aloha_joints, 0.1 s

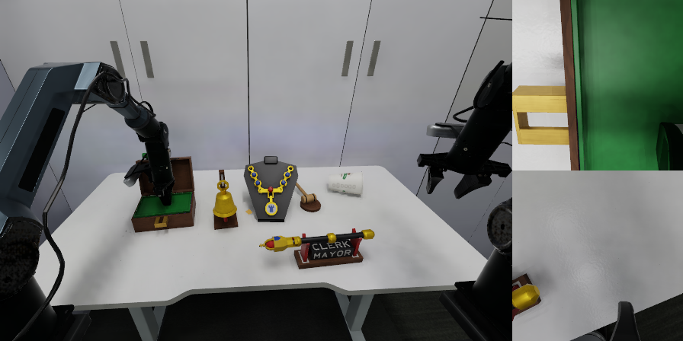R joints -23 81 -32 3 29 -3, 232 -397 221, 23 -9 -97, -36 -93 0, 48. L joints -5 143 -99 1 50 -101, 447 274 63, -4 0 -100, 99 11 -4, 10. Camera -175 34 505, 87 -5 -48, -6 -100 0
[-0.082, 2.501, -1.726, 0.011, 0.868, -1.762, 0.10, -0.410, 1.406, -0.552, 0.054, 0.512, -0.059, 0.48]

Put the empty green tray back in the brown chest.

[-0.090, 2.480, -1.665, 0.026, 0.800, -1.780, 0.00, -0.410, 1.406, -0.552, 0.054, 0.512, -0.059, 0.48]
